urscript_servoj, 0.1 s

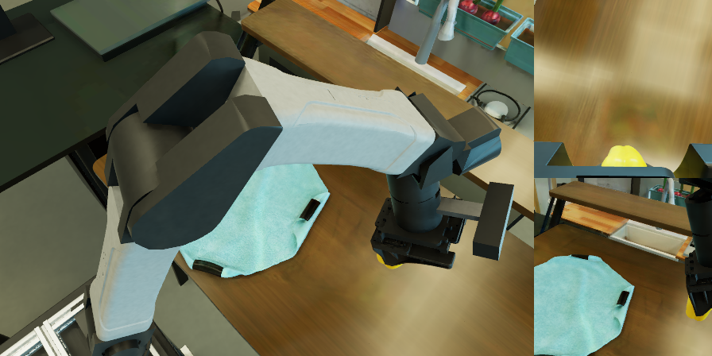R joints -20 115 84 -46 19 49, 369 -159 69, 10 -39 -92, -95 -32 3, 39. Camera 68 -212 619, 37 41 -83, 74 -67 0
servoj([-0.3445, 2.0004, 1.4734, -0.8086, 0.3394, 0.8562])
rq_move(122)

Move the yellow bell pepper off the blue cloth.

servoj([-0.4372, 1.9911, 1.5199, -0.7479, 0.2578, 0.5695])
rq_move(255)
